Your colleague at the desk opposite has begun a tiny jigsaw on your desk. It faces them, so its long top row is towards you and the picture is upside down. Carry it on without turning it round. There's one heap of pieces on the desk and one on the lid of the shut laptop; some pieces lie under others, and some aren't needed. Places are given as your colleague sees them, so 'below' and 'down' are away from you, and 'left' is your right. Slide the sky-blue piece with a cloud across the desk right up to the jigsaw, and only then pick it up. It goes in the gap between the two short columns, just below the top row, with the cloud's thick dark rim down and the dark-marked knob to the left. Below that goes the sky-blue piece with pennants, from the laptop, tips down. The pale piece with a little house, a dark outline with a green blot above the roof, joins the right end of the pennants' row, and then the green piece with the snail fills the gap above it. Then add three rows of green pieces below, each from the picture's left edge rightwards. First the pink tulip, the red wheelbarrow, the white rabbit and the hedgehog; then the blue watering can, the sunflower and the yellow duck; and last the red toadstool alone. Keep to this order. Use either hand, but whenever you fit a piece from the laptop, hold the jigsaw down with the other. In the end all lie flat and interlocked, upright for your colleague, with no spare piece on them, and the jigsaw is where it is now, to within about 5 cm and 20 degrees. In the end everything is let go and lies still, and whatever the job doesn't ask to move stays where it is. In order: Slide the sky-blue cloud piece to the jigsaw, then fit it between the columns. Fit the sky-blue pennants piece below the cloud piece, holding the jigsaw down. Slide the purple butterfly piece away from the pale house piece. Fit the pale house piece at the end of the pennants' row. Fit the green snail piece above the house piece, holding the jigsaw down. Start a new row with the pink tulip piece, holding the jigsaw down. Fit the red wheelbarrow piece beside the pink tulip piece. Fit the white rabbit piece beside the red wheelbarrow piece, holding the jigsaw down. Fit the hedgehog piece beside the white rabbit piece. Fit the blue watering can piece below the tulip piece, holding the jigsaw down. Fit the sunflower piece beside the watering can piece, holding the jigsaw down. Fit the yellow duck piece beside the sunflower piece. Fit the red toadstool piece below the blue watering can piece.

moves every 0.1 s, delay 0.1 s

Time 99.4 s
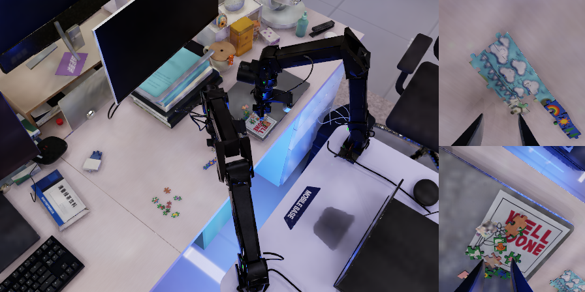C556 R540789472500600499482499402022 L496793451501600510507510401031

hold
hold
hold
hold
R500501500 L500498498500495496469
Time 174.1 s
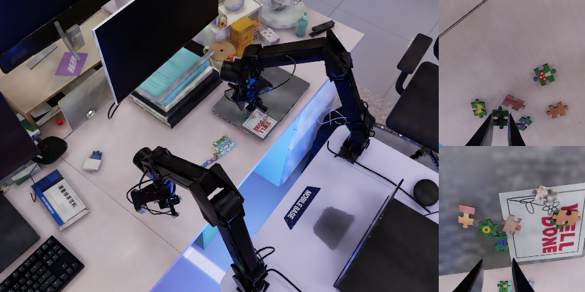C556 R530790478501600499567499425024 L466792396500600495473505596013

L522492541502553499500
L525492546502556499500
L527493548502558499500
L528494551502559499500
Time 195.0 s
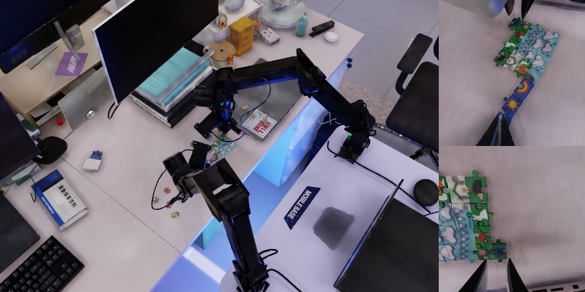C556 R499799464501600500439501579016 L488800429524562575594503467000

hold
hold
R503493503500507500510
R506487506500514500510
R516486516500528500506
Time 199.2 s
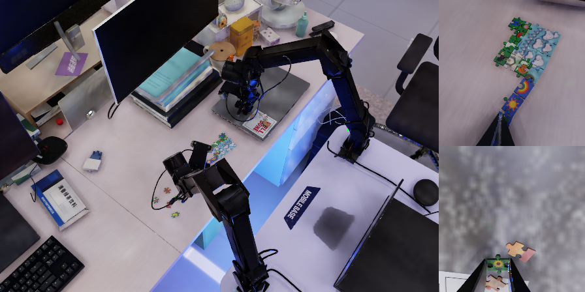C556 R524797490501600500549499587019 L488800429524562575594503467000

R500500499500500500495
R500494499500500500505
R500488499
R499486499500489500500
R498487498500478500500
R495489495500466500500
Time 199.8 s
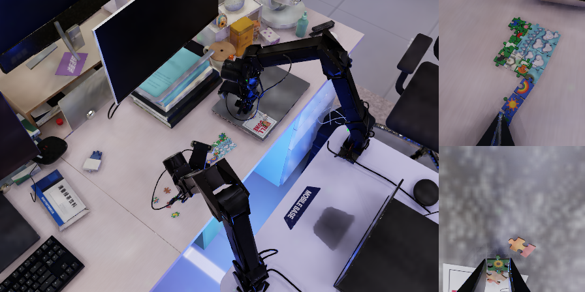C556 R523795489501600500542499591019 L488800429524562575594503467000

R491490492500459500500
R486493487500452499500
R485496484501448499500
R482497480501444499500
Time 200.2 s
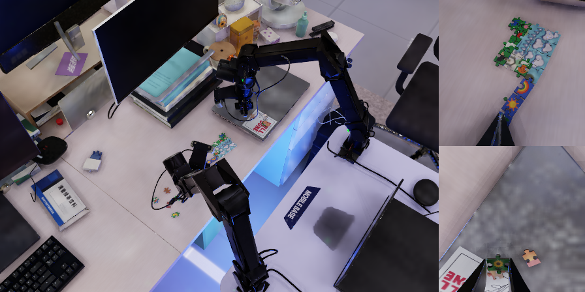C556 R516792484501600500492500600019 L488800429524562575594503467000

R478497479501442499500
R476499477501440499500
R477500476501439499500
R478502477502440499500
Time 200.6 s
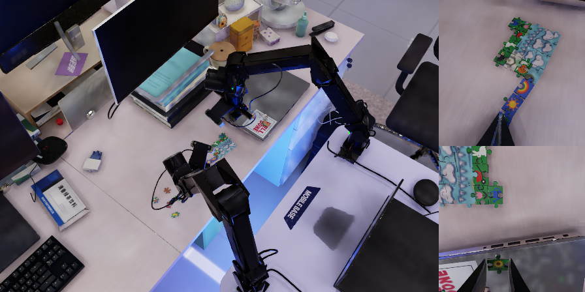C556 R506792471500600500428500570019 L488800429524562575594503467000

R478502478502440499500
R480504481502442499500
R483505484501444499500
R487507488501449500500
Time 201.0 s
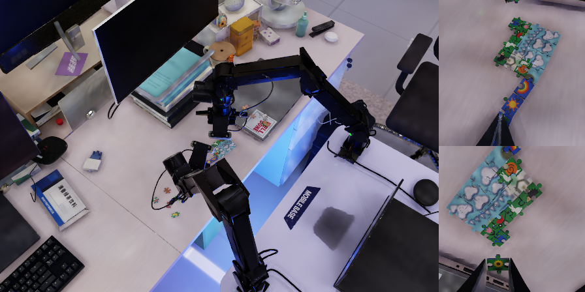C556 R499794459500600500400500504019 L488800429524562575594503467000

R490508490501452500500
R493509494501459500500
R496510497501464500500
R500507499500478500500
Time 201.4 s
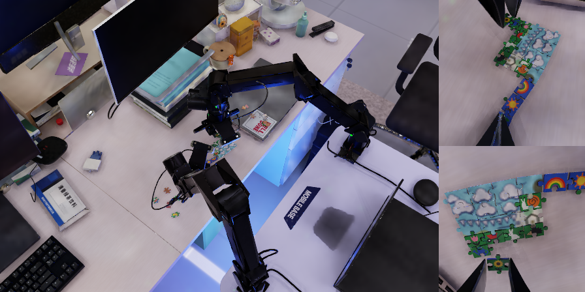C556 R498797454500600500413500451019 L488800429524562575594503467000

R503505500500490500500
R504502500500497500500
R502498501
R499494501
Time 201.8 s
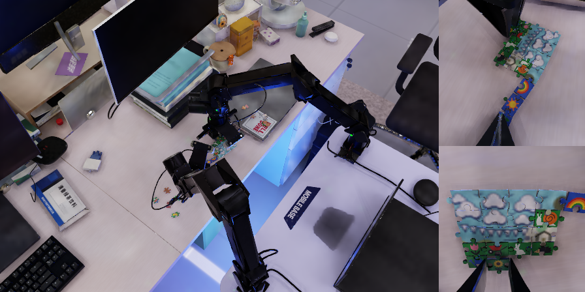C556 R499801454501600500420500439019 L488800429524562575594503467000

R500494501
R500494501
R500495500
R501498500
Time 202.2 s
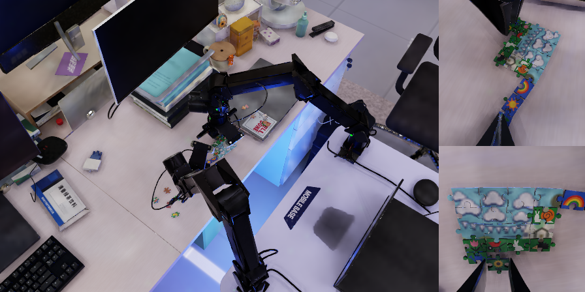C556 R499800454500600500421499439019 L488800429524562575594503467000

hold
hold
hold
hold
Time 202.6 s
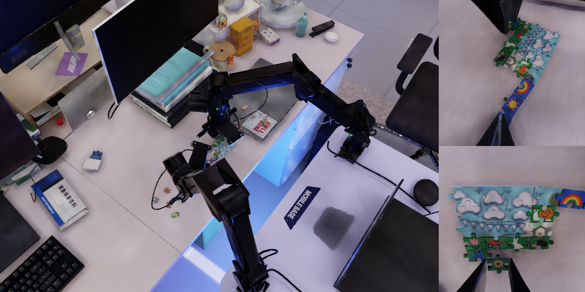C556 R499799454499600500421499439019 L488800429524562575594503467000

hold
R501501500500500500507
R502502501
R501502500
hold
R498501500
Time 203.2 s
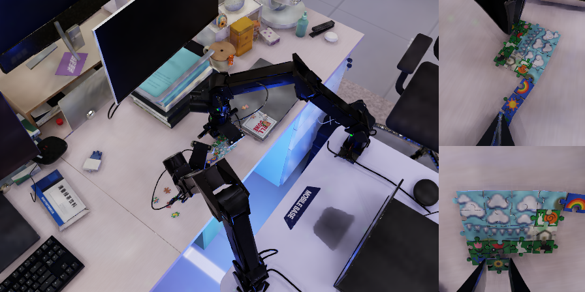C556 R500800454500600500421500439019 L488800429524562575594503467000

R499502500
R499502500
hold
hold
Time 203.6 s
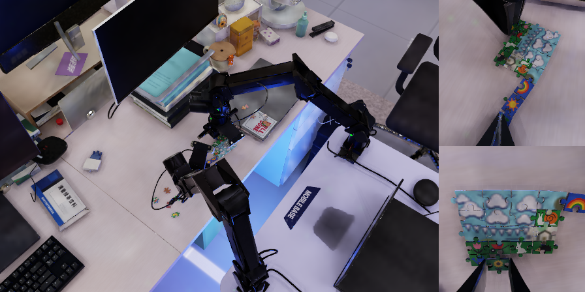C556 R500800454500600500421500439019 L488800429524562575594503467000

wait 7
R500501500
R500502500
hold
hold
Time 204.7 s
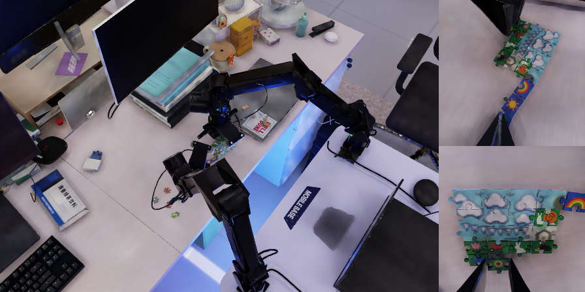C556 R499800454499600500421499439019 L488800429524562575594503467000

R500502500
R500503500
R500503500
hold
hold
